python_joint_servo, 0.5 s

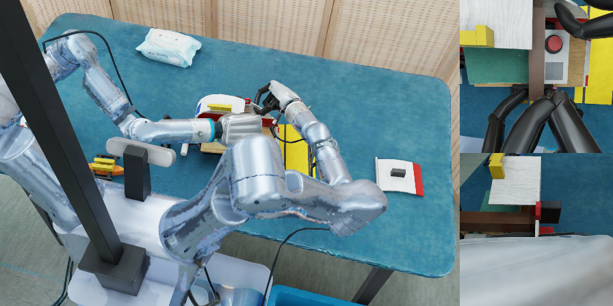R joints 24 -107 72 -70 -71 -12 -22, 474 -123 130, -17 85 -50, 98 20 1, 2, tips -3 101 102, -23 105 134, -25 80 84, -39 82 69, -57 80 62. L joints -83 -104 -13 -92 31 52 109, 370 -121 131, 26 4 -97, 18 -98 1, 17, tips 24 95 110, 55 110 137, 46 80 85, 53 84 62, 67 80 48. Camera -353 -277 1058, 57 15 -80, 27 -96 1
right.servo_j([0.427, -1.873, 1.264, -1.219, -1.234, -0.210, -0.380])
right.gripper.move(0.002)
right.move_thumb(-0.003, 0.101, 0.102)
right.move_index(-0.023, 0.105, 0.134)
right.move_middle(-0.025, 0.080, 0.084)
right.move_ring(-0.039, 0.082, 0.069)
right.move_little(-0.057, 0.080, 0.062)
left.servo_j([-1.452, -1.807, -0.228, -1.606, 0.541, 0.908, 1.897])
left.gripper.move(0.017)
left.move_thumb(0.024, 0.095, 0.110)
left.move_index(0.055, 0.110, 0.137)
left.move_middle(0.046, 0.080, 0.085)
left.move_ring(0.053, 0.084, 0.062)
left.move_little(0.067, 0.080, 0.048)

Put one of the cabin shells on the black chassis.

right.servo_j([0.409, -1.866, 1.241, -1.241, -1.241, -0.199, -0.369])
right.gripper.move(0.000)
right.move_thumb(-0.003, 0.101, 0.103)
left.servo_j([-1.450, -1.805, -0.228, -1.607, 0.532, 0.912, 1.898])
left.gripper.move(0.000)
